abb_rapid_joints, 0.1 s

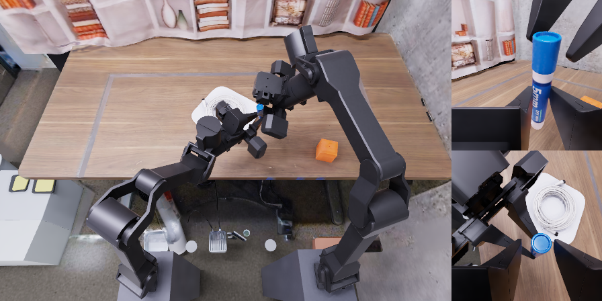R joints 17 105 114 -72 -20 -60, 390 -73 249, 30 45 -84, 95 -21 23, 32. L joints -32 104 52 50 20 2, 401 -71 195, 61 -79 -3, -79 -61 -1, 13. Camera -23 29 775, 48 -1 -88, -1 -100 0
T_ROB_R: MoveAbsJ [17.0,105.5,114.0,-72.4,-19.8,-59.9], vmax, fine, tool0;
T_ROB_R: g_MoveTo 31.6;
T_ROB_L: MoveAbsJ [-32.2,103.9,51.6,50.2,20.4,1.7], vmax, fine, tool0;
T_ROB_L: g_MoveTo 13.4;

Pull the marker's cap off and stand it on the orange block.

T_ROB_R: MoveAbsJ [17.2,105.5,112.9,-71.2,-19.6,-59.6], vmax, fine, tool0;
T_ROB_R: g_MoveTo 31.4;
T_ROB_L: g_MoveTo 0.0;
